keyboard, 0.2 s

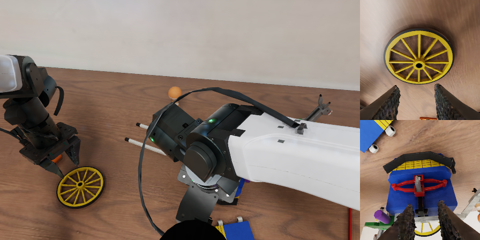R 78 436 260, 19 89 42, -91 0 42, 23. L -251 480 311, 20 97 -12, 54 -1 84, 36. Camera 567, 2 71 70, 100 -3 0

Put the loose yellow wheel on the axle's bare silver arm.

R> x1 L> d4 f16
